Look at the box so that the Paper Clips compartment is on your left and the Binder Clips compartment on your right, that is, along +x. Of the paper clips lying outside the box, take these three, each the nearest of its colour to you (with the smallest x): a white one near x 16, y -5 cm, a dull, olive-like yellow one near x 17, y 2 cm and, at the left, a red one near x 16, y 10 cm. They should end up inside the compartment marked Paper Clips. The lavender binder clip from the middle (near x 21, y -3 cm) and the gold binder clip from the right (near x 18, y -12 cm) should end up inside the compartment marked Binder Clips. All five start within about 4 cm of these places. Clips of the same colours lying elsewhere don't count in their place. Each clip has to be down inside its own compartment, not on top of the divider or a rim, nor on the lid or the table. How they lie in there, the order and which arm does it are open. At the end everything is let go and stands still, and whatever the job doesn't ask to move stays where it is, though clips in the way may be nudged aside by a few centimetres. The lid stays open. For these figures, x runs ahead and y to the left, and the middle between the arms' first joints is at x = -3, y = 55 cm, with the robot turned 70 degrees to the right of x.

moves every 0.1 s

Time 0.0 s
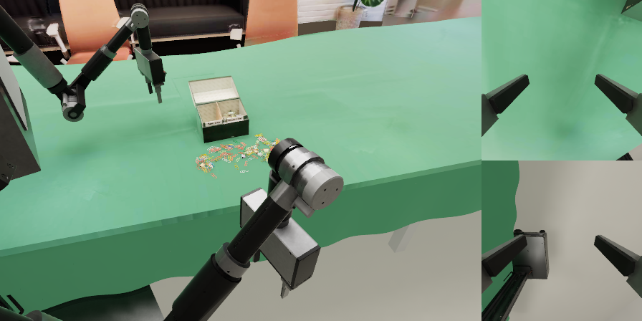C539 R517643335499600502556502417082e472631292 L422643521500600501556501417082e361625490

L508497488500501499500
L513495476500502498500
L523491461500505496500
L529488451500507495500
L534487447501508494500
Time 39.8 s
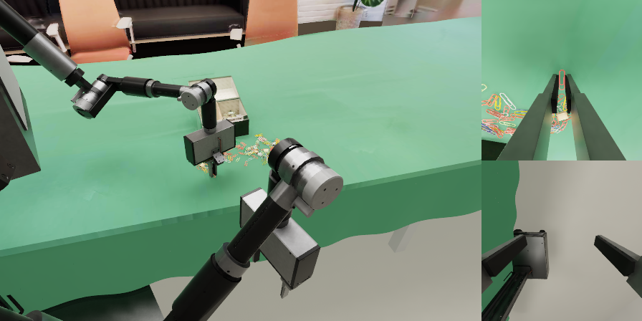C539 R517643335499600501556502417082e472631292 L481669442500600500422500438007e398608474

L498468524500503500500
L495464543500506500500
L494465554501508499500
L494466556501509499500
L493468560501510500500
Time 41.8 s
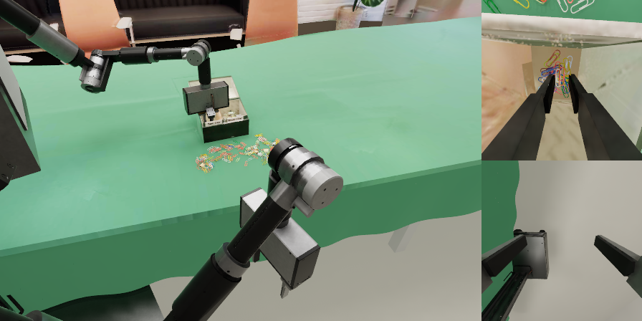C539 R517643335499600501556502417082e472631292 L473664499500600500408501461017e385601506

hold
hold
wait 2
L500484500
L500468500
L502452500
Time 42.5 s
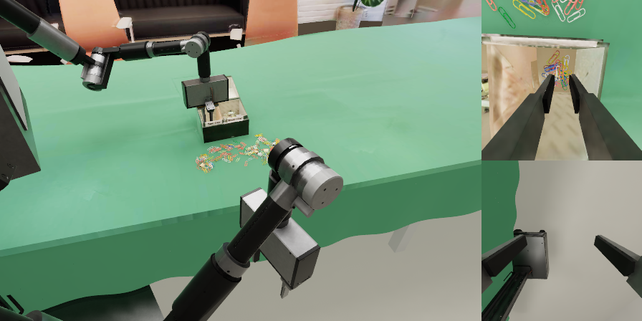C539 R517643335499600501556502417082e472631292 L473658499500600501408500462017e386600507

L501445500
L503453500
L502466500
L501482501
L502495501
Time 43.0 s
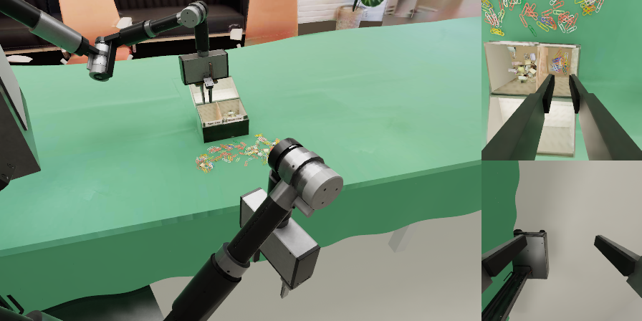C539 R517643335499600501556502417082e472631292 L473636499501600501408501462017e390592510

hold
hold
hold
hold
hold
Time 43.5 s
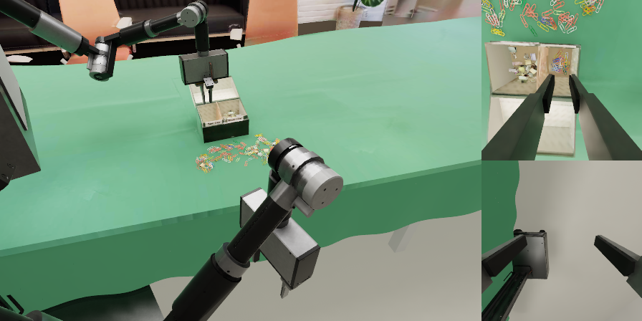C539 R517643335499600501556502417082e472631292 L473636499501600501408501462017e390592510

hold
hold
hold
hold
hold
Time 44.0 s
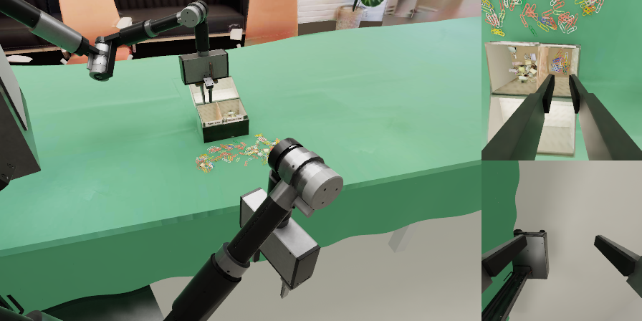C539 R517643335499600501556502417082e472631292 L473636499501600501408501462017e390592510

hold
hold
hold
hold
hold
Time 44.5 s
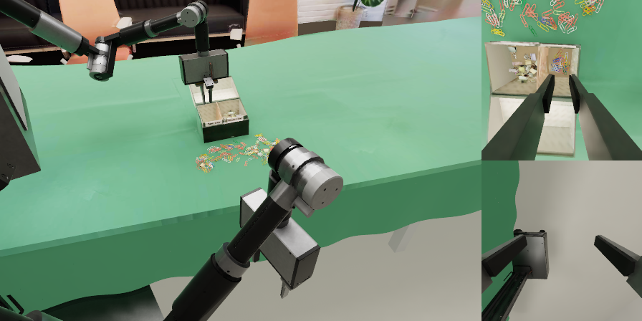C539 R517643335499600501556502417082e472631292 L473636499501600501408501462017e390592510

done
